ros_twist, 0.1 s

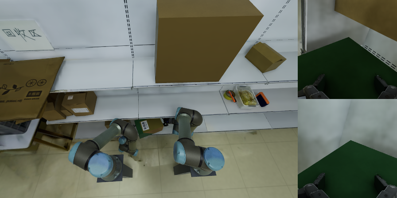R 573 -124 173, 34 66 -67, -75 -24 -62, 88. L 474 186 171, 63 -43 -65, 77 24 59, 88. Camera -87 43 1757, 53 -2 -85, -5 -100 -1

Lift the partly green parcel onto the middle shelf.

right_twist: {linear: {x: -0.023, y: -0.017, z: 0.031}, angular: {x: 0.00, y: 0.00, z: 0.00}}
right_gripper: {position: 0.088}
left_twist: {linear: {x: -0.016, y: -0.016, z: 0.030}, angular: {x: 0.00, y: 0.00, z: 0.00}}
left_gripper: {position: 0.088}
